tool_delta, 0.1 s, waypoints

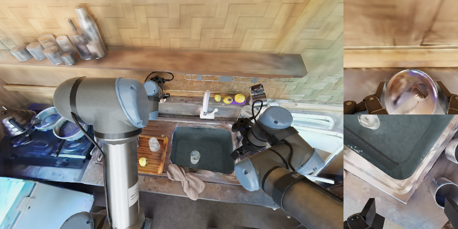R 296 683 248, 0 100 0, 89 0 45, 88. L -107 761 686, 6 83 55, 99 -1 -11, 67. Camera 1055, -4 82 58, 100 4 0

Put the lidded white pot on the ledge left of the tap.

R500500500500500501499 L500500500501499500460
